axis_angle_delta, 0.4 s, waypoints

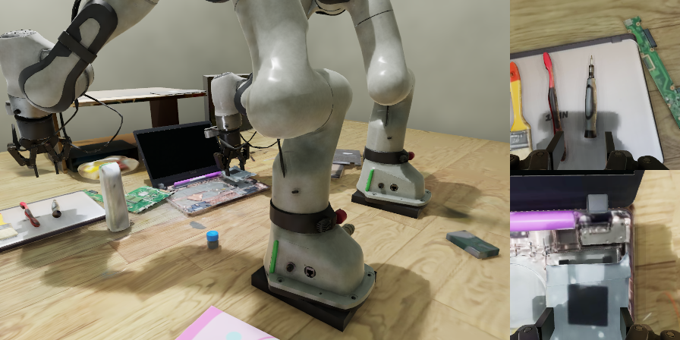R 470 -78 40, -5 -13 -99, -24 -96 13, 63. L 662 468 157, 29 -10 -95, -31 -95 0, 42. Camera -290 772 437, 58 -74 -32, -79 -62 0

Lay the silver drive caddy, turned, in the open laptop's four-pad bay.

right position: 1.2 -0.2 -2.1; rotation: -0.38 -0.35 0.86 1.8; gripper: 2.2
left gripper: 4.1
